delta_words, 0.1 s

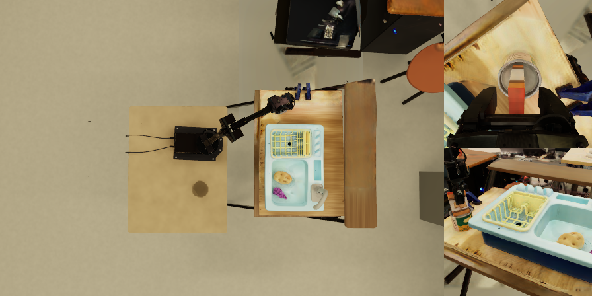R 225 1891 260, -1 100 -2, 55 3 83, 50. Camera 1995, -2 100 4, 100 2 0

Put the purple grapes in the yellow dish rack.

R up 9 tipaway 0 open 1
